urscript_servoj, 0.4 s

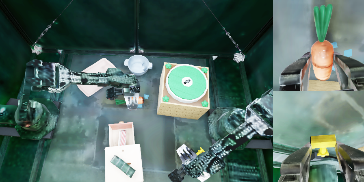R joints 38 7 34 -1 69 0, -148 -281 50, 24 -29 -93, 76 65 0, 43. L joints 14 31 -6 0 65 -176, 109 5 49, 0 2 -100, 99 15 0, 35. Camera -232 -27 927, 41 2 -91, 5 -100 1
servoj([0.6686, 0.1270, 0.6000, -0.0112, 1.2068, 0.0061]) # right
rq_move(82) # right
servoj([0.2462, 0.5453, -0.1096, 0.0021, 1.1414, -3.0771]) # left
rq_move(113) # left

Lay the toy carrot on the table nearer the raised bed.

rq_move(255) # right
servoj([0.2546, 0.5823, -0.1199, 0.0082, 1.0959, -3.0852]) # left
rq_move(255) # left
